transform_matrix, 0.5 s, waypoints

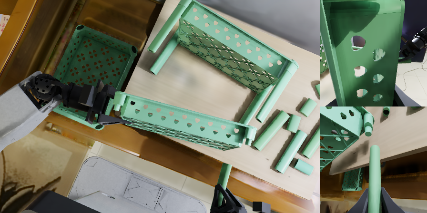R 252 -189 284, 72 53 -45, 6 -69 -72, 15. L 331 97 396, 12 -99 0, -99 -12 1, 44. Camera 245 -19 1284, 14 6 -99, 40 -92 0
right matrix: 0.686 0.061 0.725 0.252 -0.493 -0.694 0.525 -0.189 0.535 -0.718 -0.446 0.284; gripper: 0.015
left matrix: 0.011 -0.993 0.119 0.331 0.001 -0.119 -0.993 0.097 1.000 0.011 -0.001 0.396; gripper: 0.044

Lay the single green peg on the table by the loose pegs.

right matrix: 0.683 0.076 0.726 0.244 -0.488 -0.692 0.532 -0.187 0.544 -0.717 -0.436 0.289; gripper: 0.000
left matrix: 0.012 -0.995 0.103 0.327 0.004 -0.103 -0.995 0.095 1.000 0.013 0.003 0.397; gripper: 0.000
